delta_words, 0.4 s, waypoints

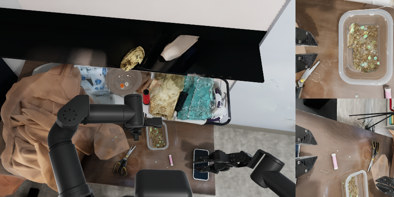R 267 1184 257, -71 71 2, 3 0 100, 24. L -33 1211 406, 0 100 -1, 8 -1 -100, 17. Camera 1281, 2 89 46, 100 -2 0

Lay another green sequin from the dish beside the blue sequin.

R right 0 tipaway 0 open 1 L right 104 up 1 near 11 tipaway 1 open 1
